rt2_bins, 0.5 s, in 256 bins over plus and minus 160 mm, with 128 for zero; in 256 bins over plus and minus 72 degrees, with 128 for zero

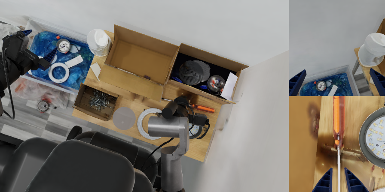R 306 -222 60, 34 -21 -92, -94 -10 -33, 18. L 341 328 257, 79 -20 -58, -25 -97 0, 102. Camera 215 -76 1199, 7 1 -100, 33 -94 1

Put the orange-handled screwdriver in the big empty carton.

0 137 122 94 128 128 128 211 128 128 128 128 128 128 0
